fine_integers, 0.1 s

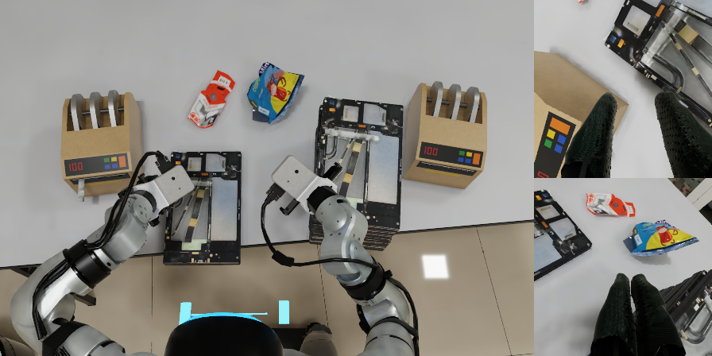R 368 -62 179, 77 41 -48, 62 -66 43, 0. L 359 182 110, 62 -5 -78, -70 -47 -53, 28. Camera 13 -7 944, 40 -2 -92, -2 -100 1
36760,-6177,17879,23633,12904,15946,0,35913,18240,11044,-23126,14145,-8477,2770

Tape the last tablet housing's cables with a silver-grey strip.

36705,-3069,14276,23451,12841,15441,0,35250,24706,11436,-21424,13378,-5936,2844
